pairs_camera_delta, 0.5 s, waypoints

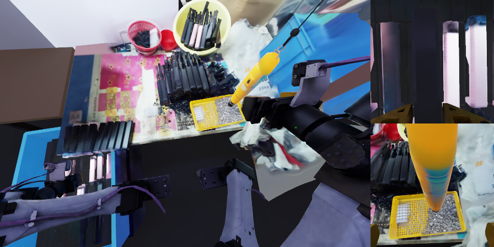R 208 -66 322, -15 -59 79, 99 -11 11, 93. L -519 255 594, -13 -2 99, 98 -16 12, 22. Camera 565, 8 -35 -93

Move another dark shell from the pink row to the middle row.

R: position x=+0 y=+0 z=+0 | L: position x=+148 y=+74 z=-31 rotation rx=+5.5 ry=+7.2 rz=-2.4 grip=-11
